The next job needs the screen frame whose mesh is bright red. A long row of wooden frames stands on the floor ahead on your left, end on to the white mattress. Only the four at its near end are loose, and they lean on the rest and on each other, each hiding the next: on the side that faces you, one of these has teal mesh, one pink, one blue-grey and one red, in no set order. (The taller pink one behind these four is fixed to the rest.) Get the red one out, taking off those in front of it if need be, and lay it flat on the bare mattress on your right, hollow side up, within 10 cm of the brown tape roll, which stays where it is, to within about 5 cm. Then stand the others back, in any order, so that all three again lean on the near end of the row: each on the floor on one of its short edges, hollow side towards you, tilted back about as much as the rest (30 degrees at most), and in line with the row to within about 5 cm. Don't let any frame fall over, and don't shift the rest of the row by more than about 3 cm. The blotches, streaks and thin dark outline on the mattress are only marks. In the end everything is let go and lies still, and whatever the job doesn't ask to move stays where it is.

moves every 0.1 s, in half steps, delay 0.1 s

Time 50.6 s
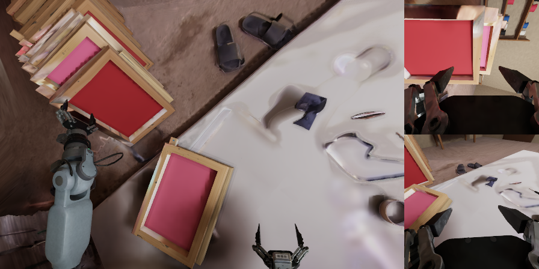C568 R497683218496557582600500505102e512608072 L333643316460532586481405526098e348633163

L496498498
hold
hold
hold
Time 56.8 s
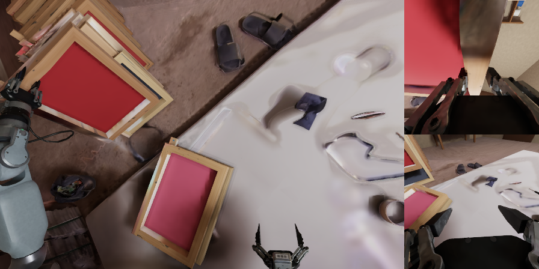C568 R497683218496557582600500505102e512608072 L324603333480523595486403521032e337621178

hold
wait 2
R498496502 L507500493500502500490
R497492506500502504500 L513500487500504500490
R492480515501504510500 L531502471500512500490
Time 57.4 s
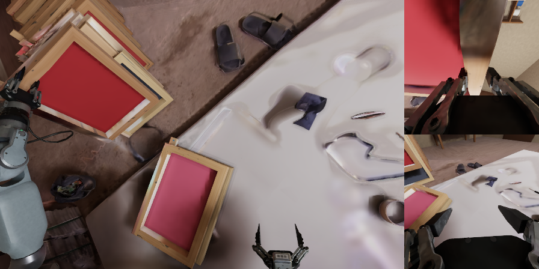C568 R497683218496557582600500505102e513608072 L325603333480523595486403520032e337622177

R488472523503506512500e509510511 L544504457500518500490
R483458534504508516500e510516515 L552504454500518502490
R474454539504506520500 L554502458500516502490
R473442547506508521500 L561502465498514500490
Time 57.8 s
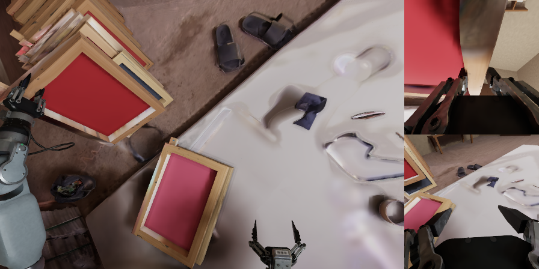C568 R494677222494556582599511500102e513610074 L333603325491522597489403521032e335623170

R475442547504510524500 L562502473498510500490
R485456534504508516500e510518519 L541500486500506500490
R487456533505508514500e521518524 L547506491500506500490
R474452539504508520500 L559508492498506500490
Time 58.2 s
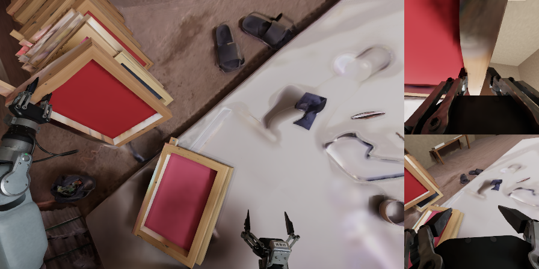C568 R490668230491553584596526493102e510615078 L343602321497522597491403522032e335624166

R479460530504506516500 L552508493
R481456532504506516500e515520527 L552504495500504498490
R476452539502508522500e518526536 L558502494500504500490
R479456532505504514500 L554504496498506500490
